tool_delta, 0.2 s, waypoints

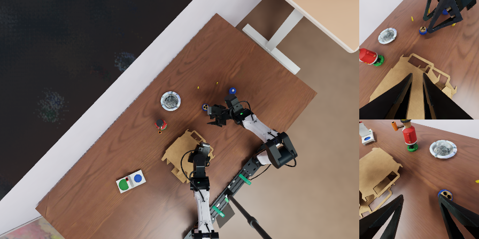R 154 1249 182, -75 66 -3, 4 10 99, 68. L 91 1219 15, 5 69 72, 96 16 -22, 19. Camera 1345, -1 99 13, 100 1 0

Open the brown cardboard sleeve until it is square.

R547449539520493481515 L442520443493501513490
